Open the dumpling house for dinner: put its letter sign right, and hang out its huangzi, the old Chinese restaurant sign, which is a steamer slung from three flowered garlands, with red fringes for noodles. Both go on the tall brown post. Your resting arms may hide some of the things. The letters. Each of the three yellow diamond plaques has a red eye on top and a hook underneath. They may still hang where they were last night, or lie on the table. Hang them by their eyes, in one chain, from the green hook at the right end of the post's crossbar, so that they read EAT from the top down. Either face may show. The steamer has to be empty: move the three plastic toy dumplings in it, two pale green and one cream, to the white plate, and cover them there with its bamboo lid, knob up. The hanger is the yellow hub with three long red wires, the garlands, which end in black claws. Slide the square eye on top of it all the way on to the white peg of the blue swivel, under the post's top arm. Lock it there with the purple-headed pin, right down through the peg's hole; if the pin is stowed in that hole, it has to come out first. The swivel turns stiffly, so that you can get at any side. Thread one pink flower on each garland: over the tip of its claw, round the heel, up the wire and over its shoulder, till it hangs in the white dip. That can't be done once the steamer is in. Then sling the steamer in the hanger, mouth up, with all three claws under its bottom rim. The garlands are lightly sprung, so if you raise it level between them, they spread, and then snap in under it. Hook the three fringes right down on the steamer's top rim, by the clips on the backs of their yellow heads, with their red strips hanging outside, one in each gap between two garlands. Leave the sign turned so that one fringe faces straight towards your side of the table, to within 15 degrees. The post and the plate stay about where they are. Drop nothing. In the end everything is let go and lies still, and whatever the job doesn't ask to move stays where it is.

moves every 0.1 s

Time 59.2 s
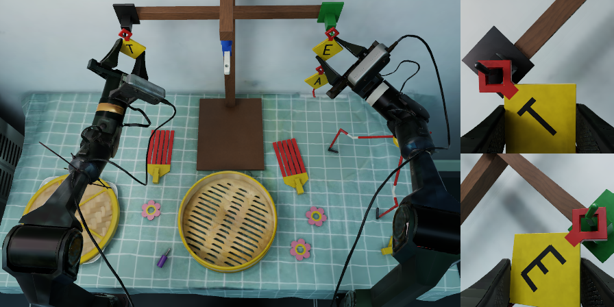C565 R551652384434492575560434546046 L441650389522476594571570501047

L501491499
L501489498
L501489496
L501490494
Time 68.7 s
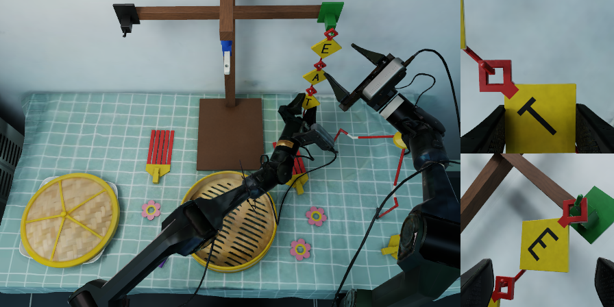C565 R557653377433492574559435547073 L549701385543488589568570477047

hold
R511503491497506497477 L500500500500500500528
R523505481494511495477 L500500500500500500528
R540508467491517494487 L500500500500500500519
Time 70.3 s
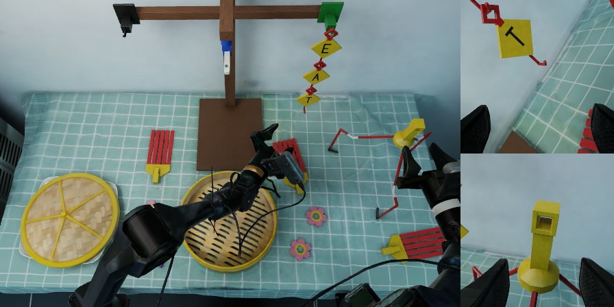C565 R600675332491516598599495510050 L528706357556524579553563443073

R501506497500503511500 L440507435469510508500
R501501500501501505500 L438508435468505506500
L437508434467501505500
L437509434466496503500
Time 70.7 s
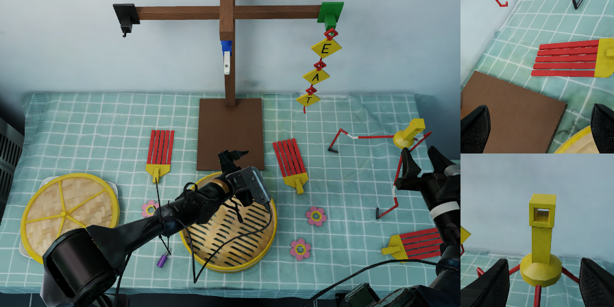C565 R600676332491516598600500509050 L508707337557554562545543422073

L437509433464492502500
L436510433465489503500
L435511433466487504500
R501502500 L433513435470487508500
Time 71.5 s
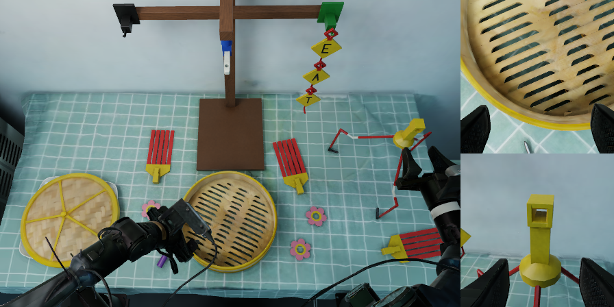C565 R600676332491515598600501509050 L465714297529592527569500427073

L440536449476470517500
L452536460480472516500
L462533468485477514500
L478521481491487509500
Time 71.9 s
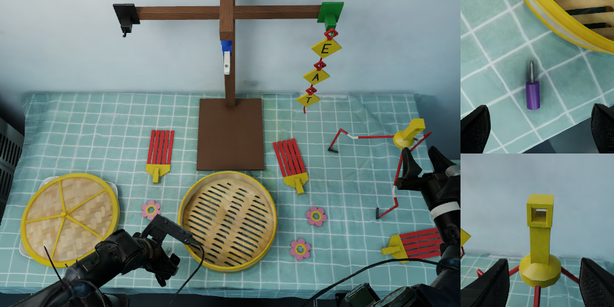C565 R600676332491515598600501509050 L450724285508599514587500451073

L487513489495494506500
L494507494497499503500
L495505495498500503500
L495505495498500503500
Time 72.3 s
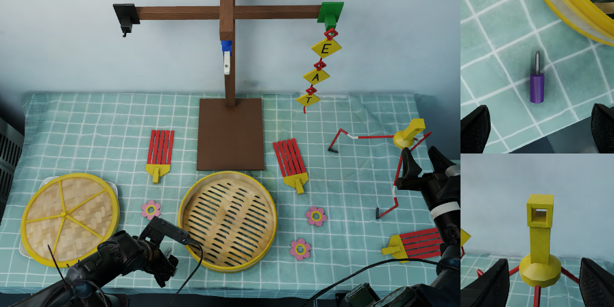C565 R600676332491515598600501509050 L448725284505599512589501454073

L495505495498500503500
L496504496
L498503498
L499501499
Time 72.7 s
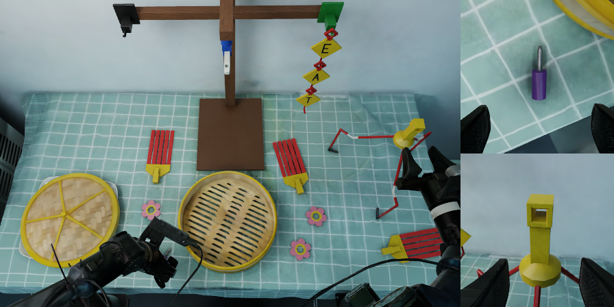C565 R600676332491515598600501509050 L447726284503599511589502454073

hold
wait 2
R499500512503499500500
R499501521506498501500
R499500524507498500500
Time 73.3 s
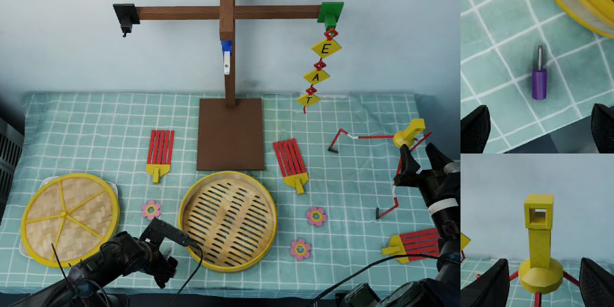C565 R600678335490512599599504510050 L447726284503599511589502454073

R499499522505499499500
R499497520504499498500
R499496518503499498500
R501497512
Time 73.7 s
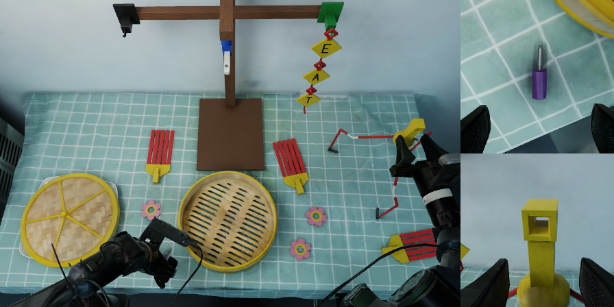C565 R600679341488508599599505511050 L447726283503599511589502454073

R501497510
R500497510
R499497512
R499497512
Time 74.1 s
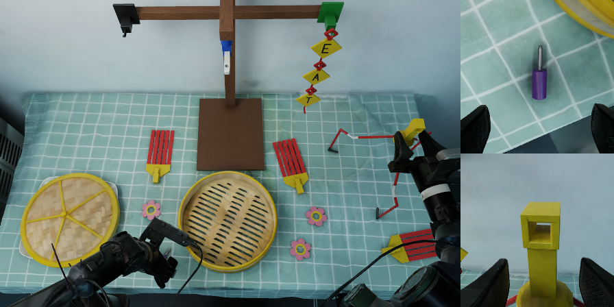C565 R599679344488508599599505511050 L447726283503599511589502454073

R499497512
R500497509
R500497506
R501496504
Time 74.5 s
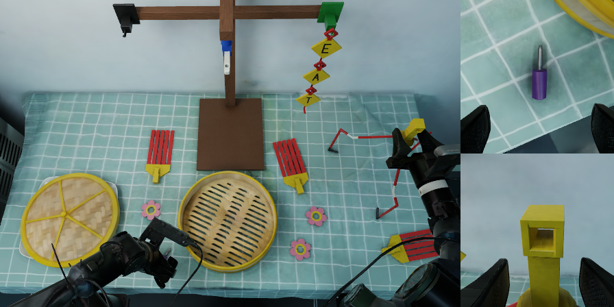C565 R599679346489508599599505511050 L447726283503599511589502454073

R501496503
R501496503
R500497503
R500497502
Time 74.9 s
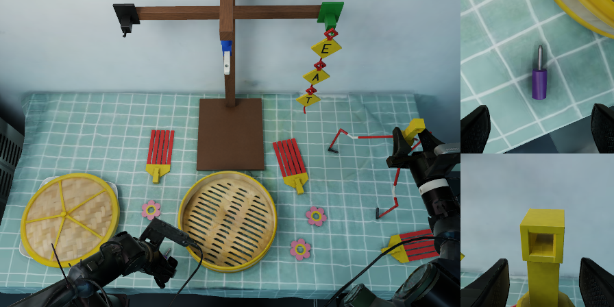C565 R599678346489508599599503511050 L447726283503599511589502454073

R500499502
hold
hold
hold
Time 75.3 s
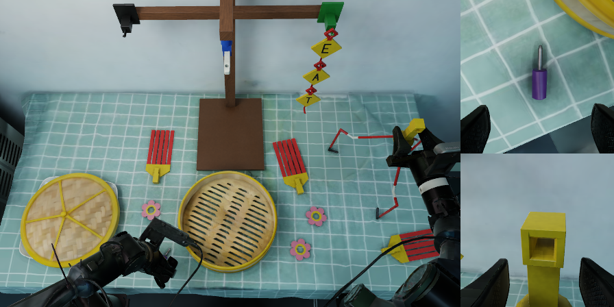C565 R599678346489508599599502511050 L447726283503599511589502454073

hold
R500500500500499500460
R500500500500499500460
R500500499500499500472
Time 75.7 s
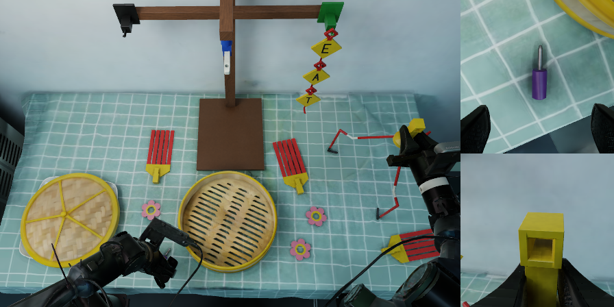C565 R599678347489508599599502511018 L447726283503599511589502454073

R499500499500499500490
R499500499500499501490
R499500499500499501490
R499490499499499501490
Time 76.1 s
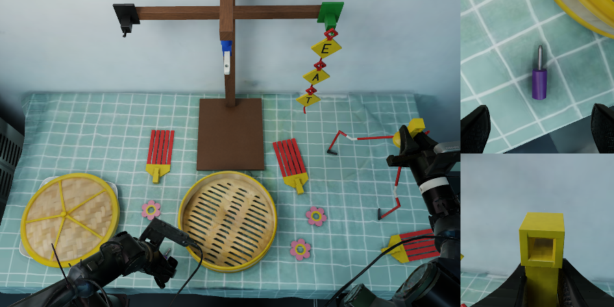C565 R599678347488508599599502512018 L447726283503599511589502454073

R499480499498500502490
R496474500497503502490
R492470500497505500490
R473467501496505498490
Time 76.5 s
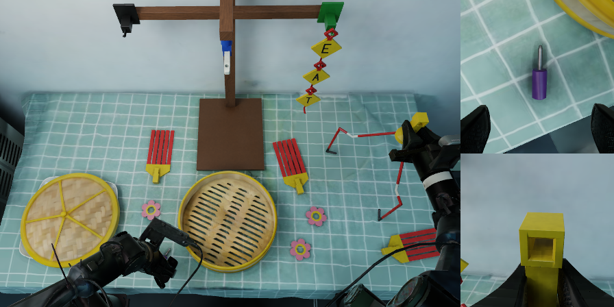C565 R597672347490512599599504510018 L447726283503599511589502454073

R456465501496503497490
R442465500497501497490
R437466499498500497490
R436468497499499498490
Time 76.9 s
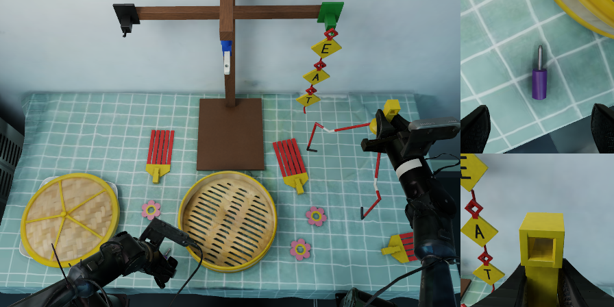C565 R577662348489517598599501511018 L447726283503599511589502454073

R436468496499498499490
R436470495500498501490
R436470494500498503490
R436470493501499503490
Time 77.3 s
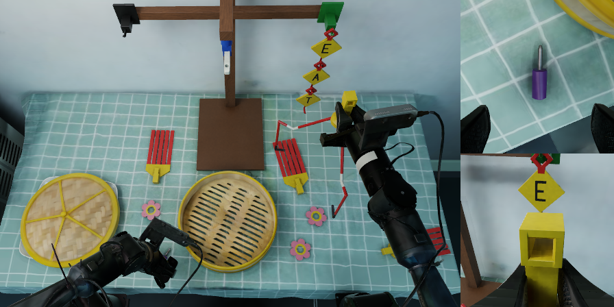C565 R553653348482519597598501518018 L447726283503599511589502454073

R437471492500500503490
R437474492501501502490
R437477493502502499490
R437477492504503498490
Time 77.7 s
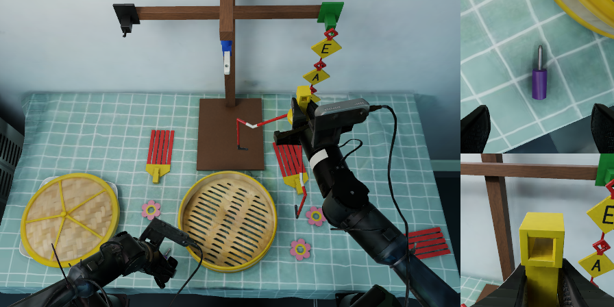C565 R528646346479518596598502521018 L447726283503599511589502454073

R437476491505505498490
R438477489506507500490
R438477487507508501490
R446481488507507502490
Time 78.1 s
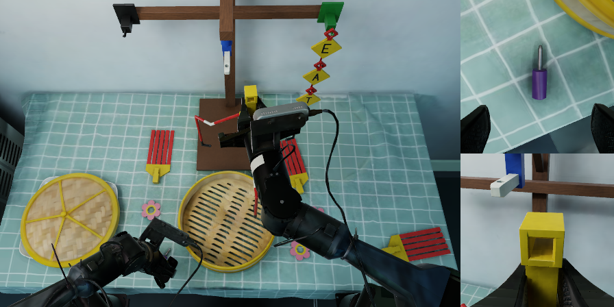C565 R504641343482513597598500518018 L447726283503599511589502454073

R455483489507505503490
R476488493505504502490
R493490496503503501490
R504491498502503501490
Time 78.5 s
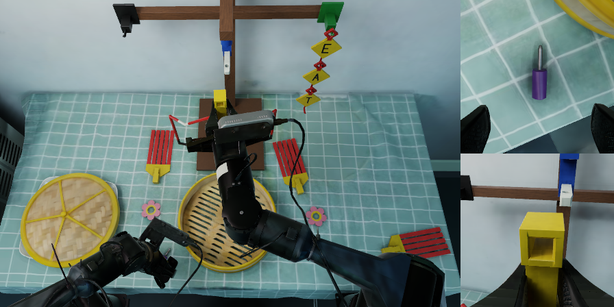C565 R493639340483510598599501517018 L447726283503599511589502454073

R507492499502503501490
R507493500502503500490
R507493500502503500490
R505494500
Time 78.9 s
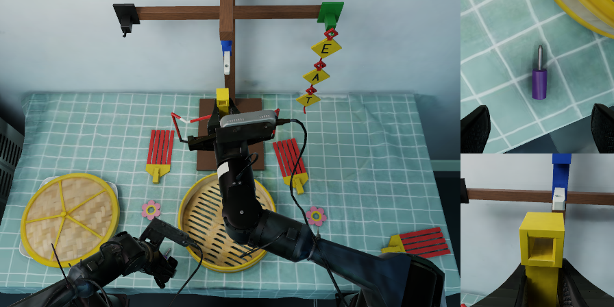C565 R495638341485509599599501515018 L447726283503599511589502454073

R503495499
R501497499
R500498499
hold
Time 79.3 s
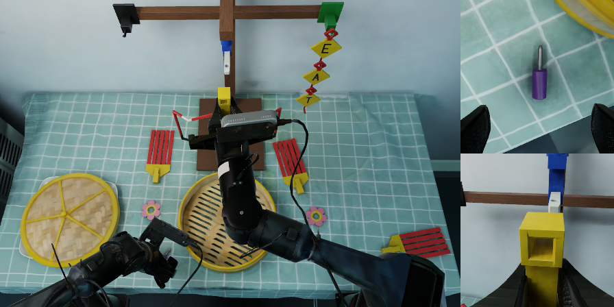C565 R495637340486508599599501514018 L447726283503599511589502454073

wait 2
R501500505
R501500510501500501490
R500500513
R499501511
R498503510
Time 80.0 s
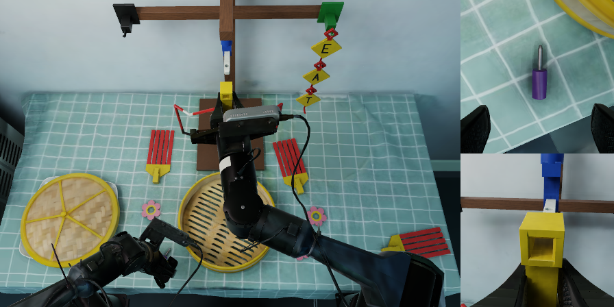C565 R496636343487507599599501513018 L447726283503599511589502454073

R499504510500500500490
R500504511
R500504511
R499504511500501500490
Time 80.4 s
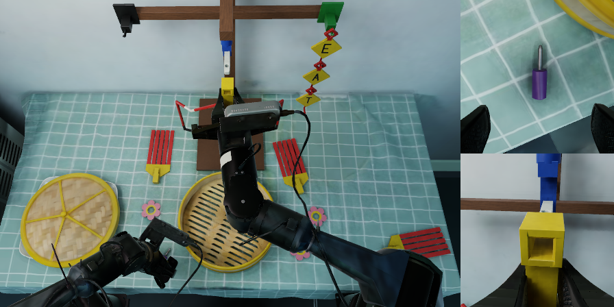C565 R497637345488506599599501512018 L447726283503599511589502454073

R498504508
R498504506
R498504504
R499503504
R498503503
R498503503
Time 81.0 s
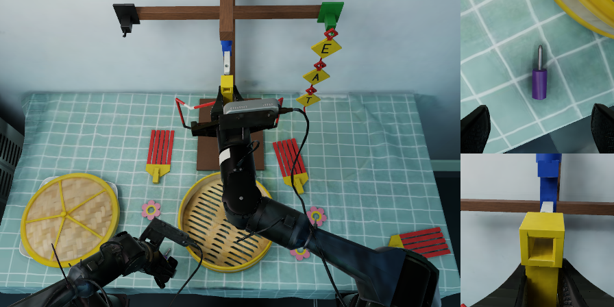C565 R496637347489506599599501511018 L447726283503599511589502454073

R499503502
R499502502
hold
hold
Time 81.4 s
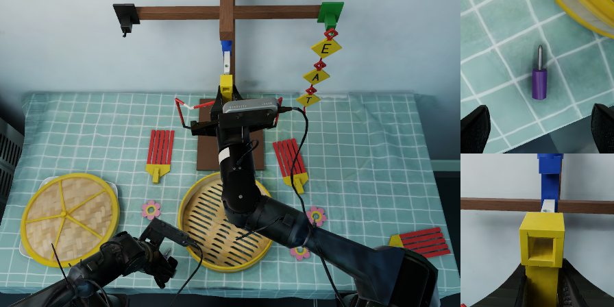C565 R496638347488506599599501512018 L447726283503599511589502454073

R500501501
R500501503499499501490
R500501505
R500500506
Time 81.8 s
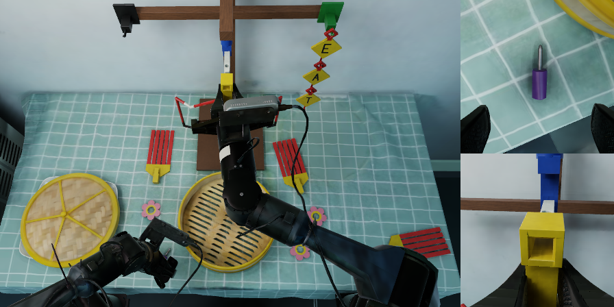C565 R496637348488506599599501512018 L447726283503599511589502454073

R499501506
R499501506
R499501505
R500501505
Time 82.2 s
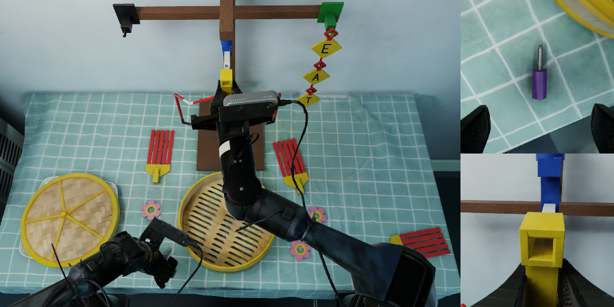C565 R496637350487506599599502512018 L447726283503599511589502454073

R500502506
R500502507
R501501509
R500500509
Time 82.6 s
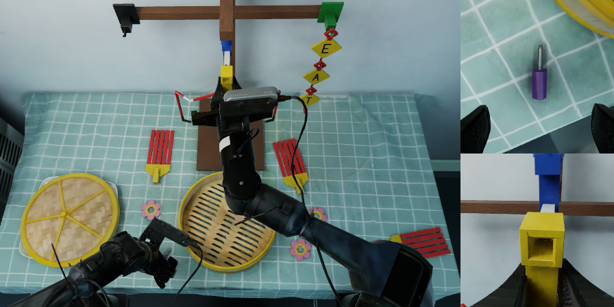C565 R496638353488506599599503512018 L447726283503599511589502454073

R500500509
R500500509
R500500509
R500499509
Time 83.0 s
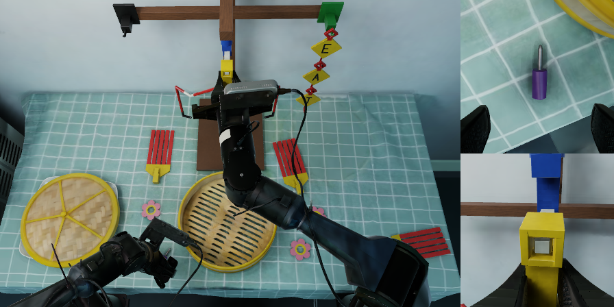C565 R496638356488506599599503512018 L447726283503599511589502454073

R500500509
R500500509
R500499509
R499500509
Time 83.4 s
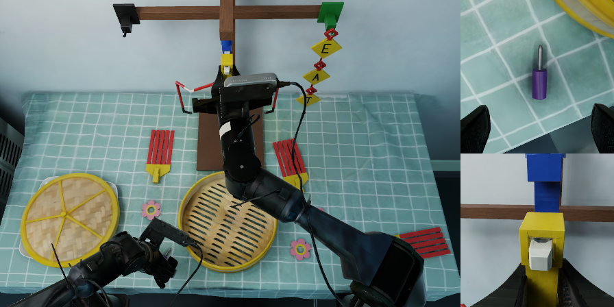C565 R496638359488507599599503512018 L447726283503599511589502454073

R499500506
R500500506
R500499506
R500499505
